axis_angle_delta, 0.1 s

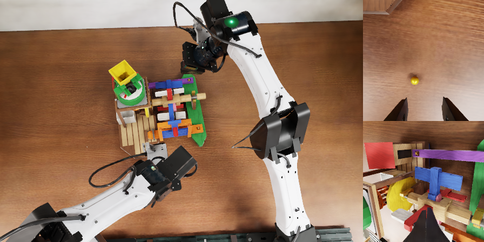R 473 4 174, 2 57 -82, 9 -82 -57, 0. L 191 77 55, 26 0 -97, 14 -99 4, 31. Camera 19 32 914, 37 -2 -93, -4 -100 0

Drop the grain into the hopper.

right position: 0.0 0.0 0.0; rotation: -0.43 -0.66 0.62 0.1
left position: 0.0 1.0 -1.8; rotation: 0.93 0.25 0.26 2.0; gripper: 3.2
